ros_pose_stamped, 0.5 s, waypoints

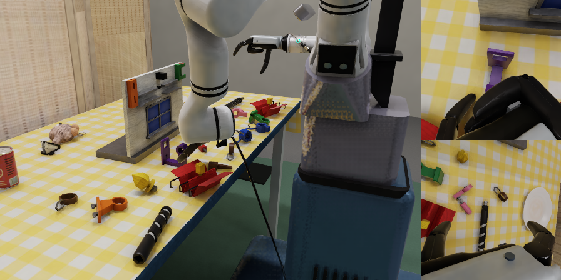R 340 -392 188, 46 34 -82, 87 4 50, 104, tips -4 40 132, -5 160 141, -14 89 85, -32 88 81, -51 93 79. L 338 132 32, 49 6 -87, 11 -99 0, 40, tips 13 65 135, 15 126 141, 20 86 84, 37 87 77, 56 94 73. Camera -49 878 391, 36 -86 -35, -92 -39 0
right_pose: {position: {x: 0.3402, y: -0.3915, z: 0.1876}, orientation: {x: 0.629, y: 0.718, z: 0.291, w: 0.065}}
right_gripper: {position: 0.1040}
right_thumb: {thumb_x: -0.0045, thumb_y: 0.0401, thumb_z: 0.1325}
right_index: {index_x: -0.0050, index_y: 0.1598, index_z: 0.1406}
right_middle: {middle_x: -0.0139, middle_y: 0.0886, middle_z: 0.0854}
right_ring: {ring_x: -0.0319, ring_y: 0.0880, ring_z: 0.0811}
right_little: {little_x: -0.0511, little_y: 0.0935, little_z: 0.0787}
left_pose: {position: {x: 0.3376, y: 0.1324, z: 0.0319}, orientation: {x: -0.965, y: -0.050, z: -0.256, w: 0.016}}
left_gripper: {position: 0.0397}
left_thumb: {thumb_x: 0.0132, thumb_y: 0.0650, thumb_z: 0.1347}
left_index: {index_x: 0.0154, index_y: 0.1264, index_z: 0.1415}
left_middle: {middle_x: 0.0202, middle_y: 0.0861, middle_z: 0.0838}
left_ring: {ring_x: 0.0374, ring_y: 0.0874, ring_z: 0.0772}
left_little: {little_x: 0.0555, little_y: 0.0941, little_z: 0.0725}

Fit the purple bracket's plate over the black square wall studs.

left_pose: {position: {x: 0.3408, y: 0.1307, z: 0.0257}, orientation: {x: -0.965, y: -0.049, z: -0.257, w: 0.013}}
left_gripper: {position: 0.0000}
left_thumb: {thumb_x: 0.0130, thumb_y: 0.0747, thumb_z: 0.1324}
left_index: {index_x: 0.0155, index_y: 0.1170, index_z: 0.1384}
